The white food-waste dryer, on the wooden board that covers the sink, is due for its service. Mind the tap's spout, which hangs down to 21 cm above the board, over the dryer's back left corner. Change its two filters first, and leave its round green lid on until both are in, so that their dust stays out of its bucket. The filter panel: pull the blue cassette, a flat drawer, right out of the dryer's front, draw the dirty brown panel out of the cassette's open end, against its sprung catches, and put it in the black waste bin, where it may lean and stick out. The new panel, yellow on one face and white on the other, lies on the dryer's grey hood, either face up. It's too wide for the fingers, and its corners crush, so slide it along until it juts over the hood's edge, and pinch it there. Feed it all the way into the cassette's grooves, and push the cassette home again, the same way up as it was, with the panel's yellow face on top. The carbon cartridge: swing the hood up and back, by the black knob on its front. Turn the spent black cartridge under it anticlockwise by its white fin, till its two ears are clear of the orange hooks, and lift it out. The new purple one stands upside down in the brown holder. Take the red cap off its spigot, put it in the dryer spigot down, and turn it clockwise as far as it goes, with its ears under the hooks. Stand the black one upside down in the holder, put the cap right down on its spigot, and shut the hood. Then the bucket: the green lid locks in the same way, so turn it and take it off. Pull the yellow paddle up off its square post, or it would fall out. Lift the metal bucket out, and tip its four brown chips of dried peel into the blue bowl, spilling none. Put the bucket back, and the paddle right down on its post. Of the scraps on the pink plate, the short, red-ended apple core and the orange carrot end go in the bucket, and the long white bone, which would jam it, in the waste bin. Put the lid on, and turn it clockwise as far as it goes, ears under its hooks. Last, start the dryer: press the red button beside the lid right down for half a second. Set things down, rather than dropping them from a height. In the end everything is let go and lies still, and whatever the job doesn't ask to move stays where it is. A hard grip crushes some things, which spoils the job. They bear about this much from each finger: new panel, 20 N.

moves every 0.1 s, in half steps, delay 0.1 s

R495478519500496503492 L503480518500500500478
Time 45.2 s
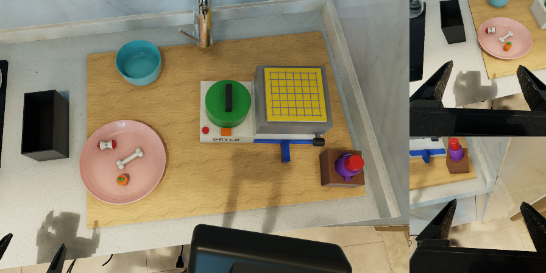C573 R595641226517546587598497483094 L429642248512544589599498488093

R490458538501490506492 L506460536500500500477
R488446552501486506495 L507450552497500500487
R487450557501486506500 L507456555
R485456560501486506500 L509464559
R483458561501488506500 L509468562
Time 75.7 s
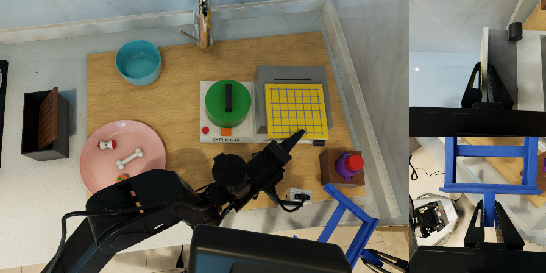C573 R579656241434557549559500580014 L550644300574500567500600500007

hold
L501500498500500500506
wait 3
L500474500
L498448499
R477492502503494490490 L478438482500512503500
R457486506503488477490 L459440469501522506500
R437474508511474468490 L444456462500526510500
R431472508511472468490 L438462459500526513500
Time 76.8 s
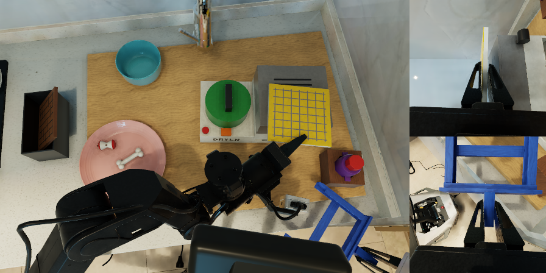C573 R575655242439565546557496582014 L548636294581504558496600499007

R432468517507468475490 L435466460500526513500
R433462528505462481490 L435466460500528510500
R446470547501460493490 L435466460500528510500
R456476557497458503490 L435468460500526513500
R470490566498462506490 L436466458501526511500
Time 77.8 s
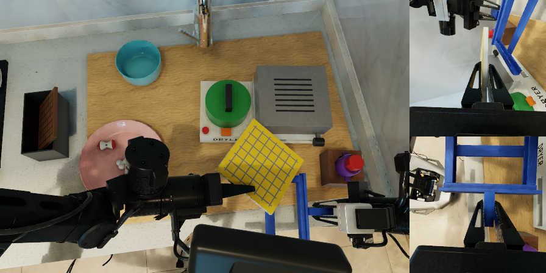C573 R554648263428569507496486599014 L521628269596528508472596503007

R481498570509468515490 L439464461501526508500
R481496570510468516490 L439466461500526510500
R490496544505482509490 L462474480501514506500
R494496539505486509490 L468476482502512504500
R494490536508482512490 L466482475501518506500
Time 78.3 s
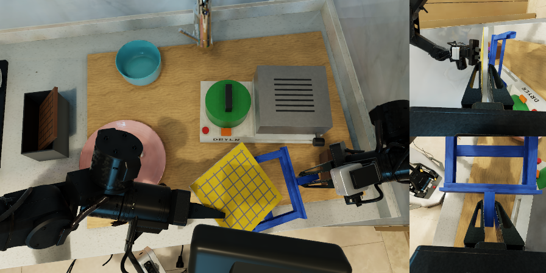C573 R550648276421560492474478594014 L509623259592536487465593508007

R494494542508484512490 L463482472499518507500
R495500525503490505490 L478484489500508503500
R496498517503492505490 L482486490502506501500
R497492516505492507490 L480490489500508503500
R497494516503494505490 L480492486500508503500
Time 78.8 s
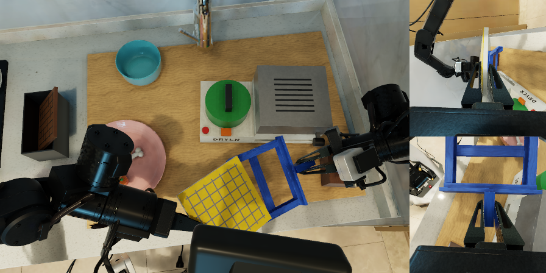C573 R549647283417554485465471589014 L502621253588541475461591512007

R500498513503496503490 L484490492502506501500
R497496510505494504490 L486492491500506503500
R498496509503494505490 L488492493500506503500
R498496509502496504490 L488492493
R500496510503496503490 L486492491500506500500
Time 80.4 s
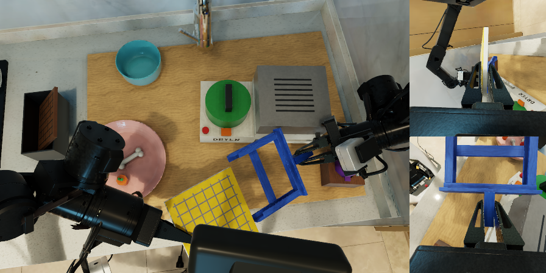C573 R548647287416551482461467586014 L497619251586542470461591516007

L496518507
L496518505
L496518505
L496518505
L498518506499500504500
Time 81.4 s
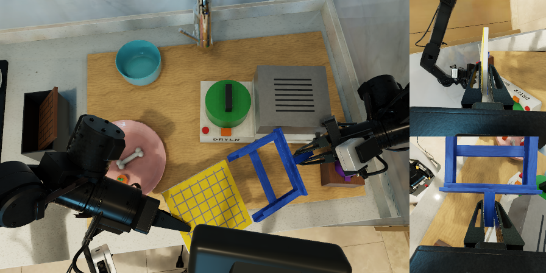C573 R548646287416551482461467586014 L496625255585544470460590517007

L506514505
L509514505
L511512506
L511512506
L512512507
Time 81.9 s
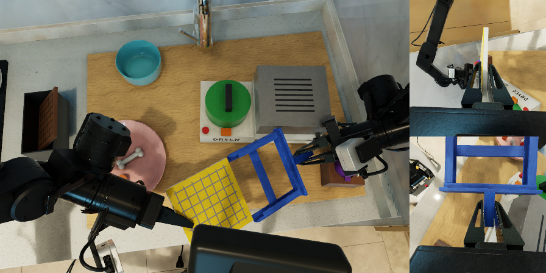C573 R548646287416551482461467586014 L497627256585544470460590517007

L511512509
L512512507
L512510507
L512510507
L514512509
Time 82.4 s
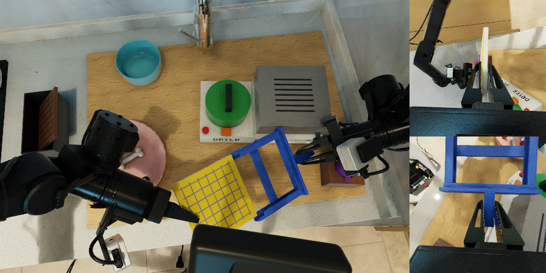C573 R549647287416552483462467586014 L499629258585544470460590517007

R494500498 L515512510
R493498496 L517510511
R494498495 L517508511
R494496495 L500500500
R495496493 L500500500500500500500
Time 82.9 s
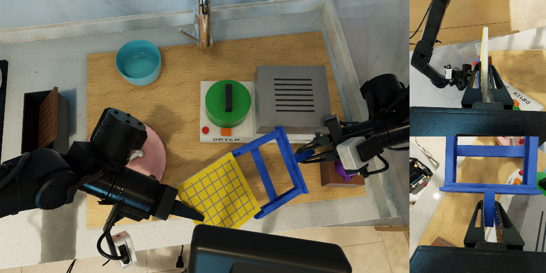C573 R549647288416552484462467586014 L501630258584544469459590516007

R495496493
R498498496 L503502503
L503502505
L503502505
L503502505
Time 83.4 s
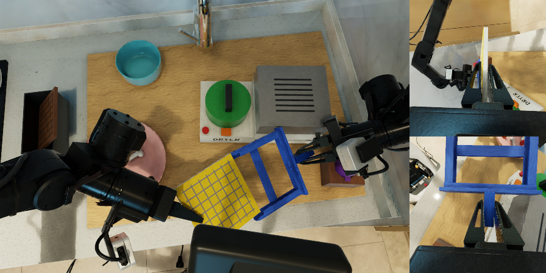C573 R549647287416552483462467586014 L501630258584543468460590516007

L503502505
L494500501
L487498494
L488498495
L492498491500500503500
R503502503 L497496485502502504500
R505502504 L497496482501504506500
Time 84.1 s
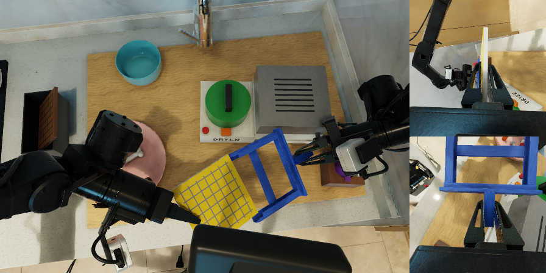C573 R548646286416551482461467586014 L500629257584545469459589517007

R503506503502498501490 L499494479499506504500
R504512501506496502490 L502492481499506504500
R504514501506496502490 L505492481499506502500
R504510501504496501490 L505492484
R504508501 L503496490
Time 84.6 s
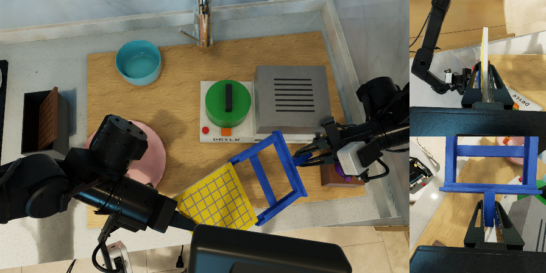C573 R548647286415550481459463583014 L500629254581548467456588519007

R503508503 L501496493
R503506503 L500496497
R503506503 L500496497
R503506503 L500496497
R503506503 L500496497
R503504503 L498498496
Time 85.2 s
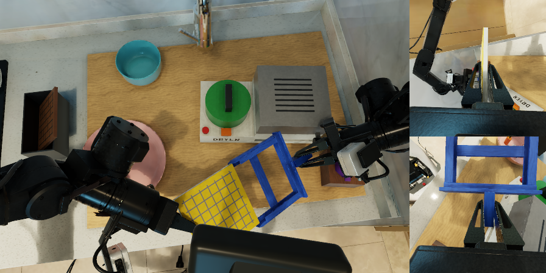C573 R548647285415550480459463583014 L500629253581548466456588519007

R503502503 L498498496
hold
hold
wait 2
L503504503500500503500
L508506506499500504500
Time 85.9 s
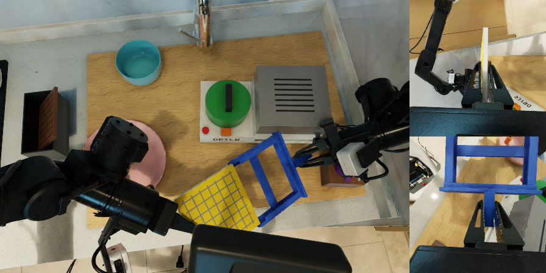C573 R548647286416550480458463583014 L500628253581547466457588519007

L509508508
L512508510
L508514509
L507514511
L507514511
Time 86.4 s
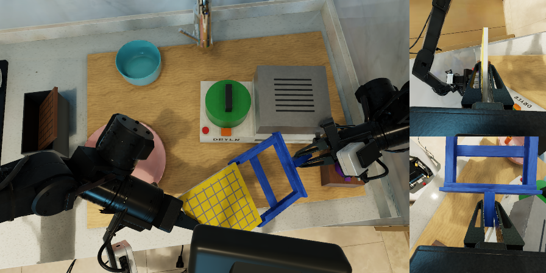C573 R548647286416550480458463583014 L502629254581548466456588519007

L507514511
L508514512
L511512512
L511512512
L512510510
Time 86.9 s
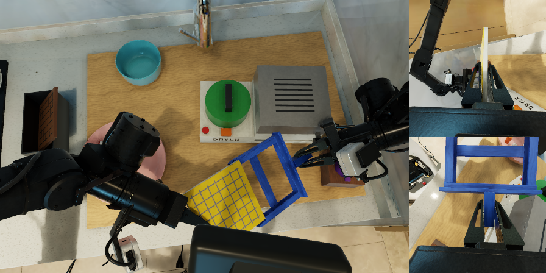C573 R548648286416550480458463583014 L504631256581548465456588519007

L514508511
L515508513
R496496499 L517508514
R494496498 L500500500500500500500
R491494495 L500500500
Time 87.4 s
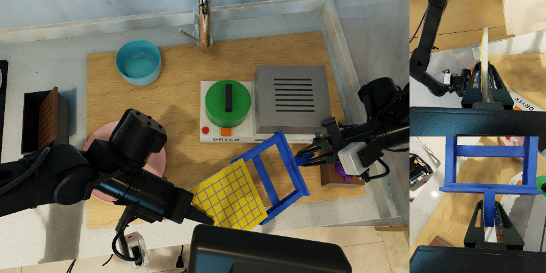C573 R550649286416552481458463583014 L505632257580548465456588519007

R491494495
R494494498 L503502503
R496496499 L503504503
R495496496 L503504503
R497496497 L499504502
R496496499 L496504499
R497496500 L493506499
L493508499
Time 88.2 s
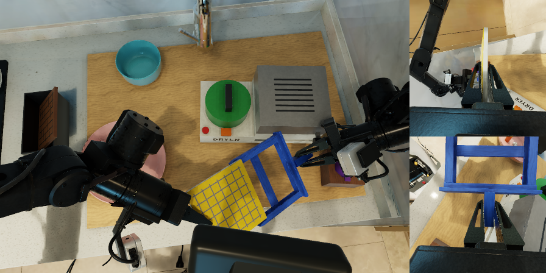C573 R549648286416550480458463583014 L504631256581548465456588519007

L497512503
L502514507
R503502503 L507514511
L511516512
L514518511
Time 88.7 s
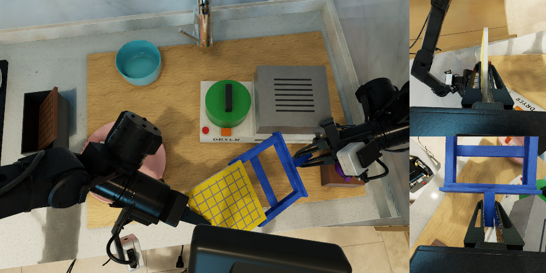C573 R549648286416550480458463583014 L504631256581547465458588520007

L515518513
R497498497 L517518514
R493496496 L516516515
R491494495 L517516517
R489494494 L519516518
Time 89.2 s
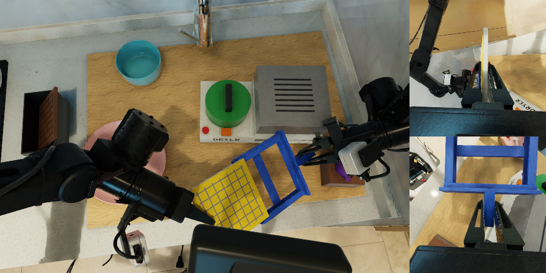C573 R550649287417552482458463583014 L506633257580547464457588519007

R487492494 L517514517
R484490492498498506490 L516512515
R482488490498498506490 L514510514
R482486490498498506490 L511508514
R482484490498498506490 L511506514
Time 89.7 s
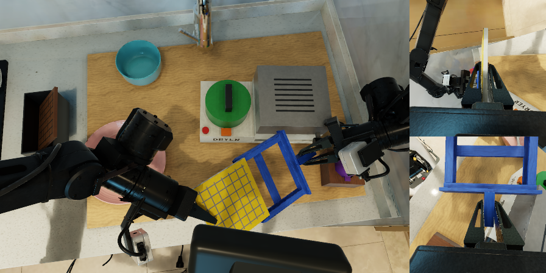C573 R551650287417553483458463583014 L506634257580548463456588518007

R482486490496498507490 L511506514
R482486490496496507490 L511506514
R482486490496496507490 L511506514
R482488490496498507490 L511506514
R482488490496498507490 L511508514
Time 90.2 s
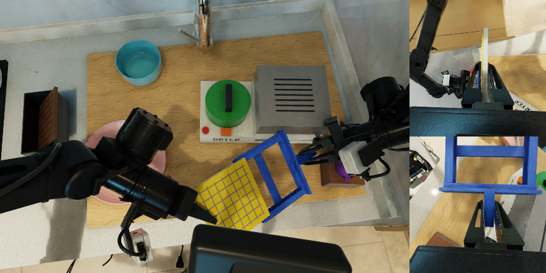C573 R551650287417553482458463583014 L506634257580548463456588518007

R482486490498498506490 L511508514
R482486490498498506490 L511506514
R482486490498498506490 L511506514
R482486490496498507490 L511508514
R482486490496498507490 L511508514
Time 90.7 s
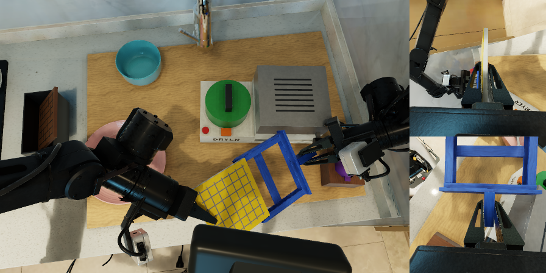C573 R551650287417554483458463583014 L506634257580548463456588518007

R482486490496496507490 L504504508
R482486490496496507490 L493500502
R482488490496498507490 L486498499
R485490493 L486500499
R491492495 L488500498
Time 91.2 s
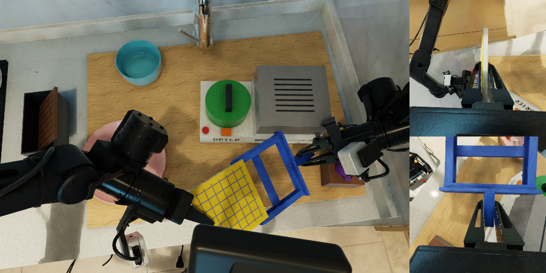C573 R549648286416551481458462583014 L505632256581547464457588519007

R496496499 L493504502
L492504501
L488506498
L485506496
R504504501 L484506495
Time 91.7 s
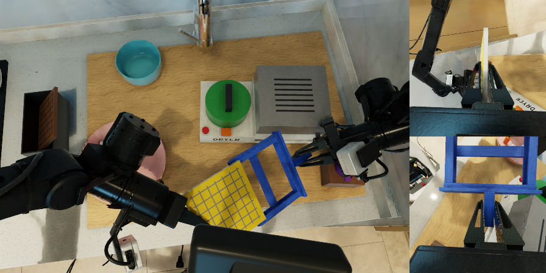C573 R548647286415549481459462583014 L503631255581546465459589521007

R507506501 L487508497498498506500
R509508502 L493508499498498506500
R507508501 L496506499
R504508501 L497506500
R504506501 L497506500
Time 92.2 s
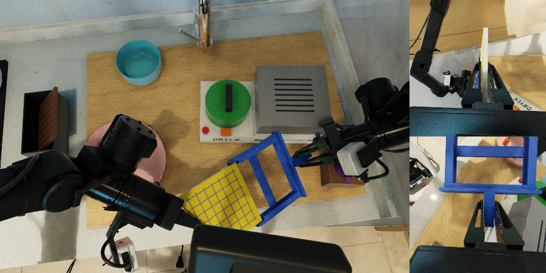C573 R548647286415549480459462583014 L502632255581547465457588520007

R502506501 L497506500
R502504501 L499506502
hold
hold
hold
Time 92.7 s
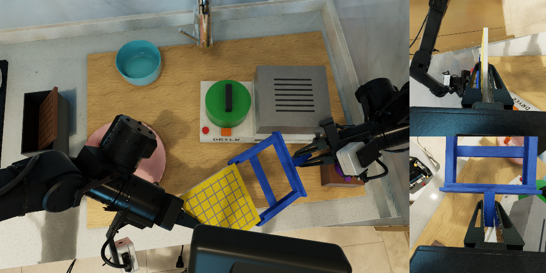C573 R548648286415550481459462583014 L502632255580548465456588519007

hold
L503502505
L505502509
L508504509
L511504512
L513504513
R497498497 L514504514
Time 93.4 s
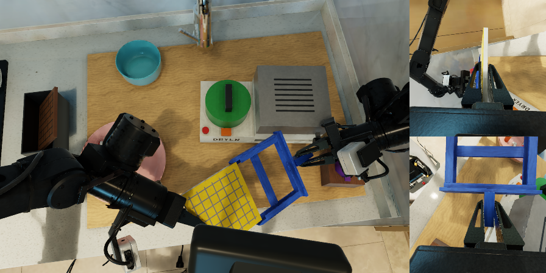C573 R549648286416550481459463583014 L503633255580548464456588519007

R497498497 L514504514
L515504513
L515504513
L514504511
L514504511
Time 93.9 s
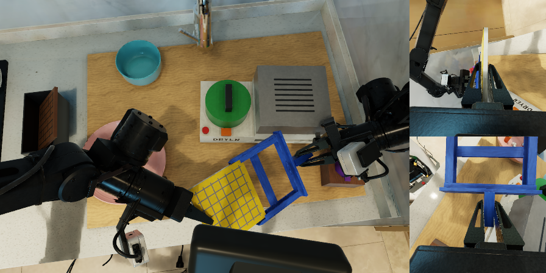C573 R549648286416550481459462583014 L505634257580548464456588518007

L515504513
L511504509
L508502506
L505500504
L503500505
